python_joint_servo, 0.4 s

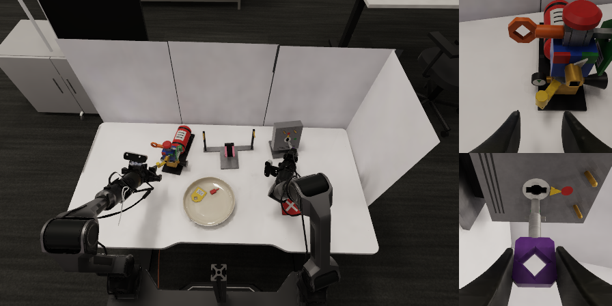R joints 22 121 -47 46 -66 -111, 467 -276 109, 92 -35 -19, 22 5 97, 32. L joints -2 81 -31 45 -11 -37, 358 281 137, 76 -12 -64, -16 -99 0, 31. Camera -153 -35 1028, 55 2 -83, 5 -100 1
right.servo_j([0.385, 2.119, -0.824, 0.804, -1.153, -1.933])
right.gripper.move(0.032)
left.servo_j([-0.037, 1.405, -0.537, 0.785, -0.198, -0.649])
left.gripper.move(0.031)

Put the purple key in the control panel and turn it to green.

right.servo_j([0.376, 2.132, -0.865, 0.799, -1.126, -1.961])
right.gripper.move(0.021)
left.gripper.move(0.032)
